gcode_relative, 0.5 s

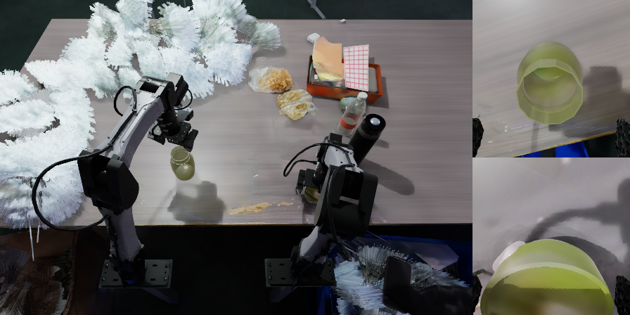R 252 -327 31, -1 1 -100, -28 -96 0, 93. L 349 133 184, 6 -2 -100, -31 -95 0, 93. Camera -171 -45 912, 54 -1 -84, -1 -100 1

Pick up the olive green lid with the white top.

T1 G91 G1 X0.1 Y-0.2 Z-0.5 A0.1 B0.0 C-0.2 S34.0
T2 G91 G1 X16.5 Y-16.2 Z24.3 A-9.7 B-8.5 C6.4 S93.6
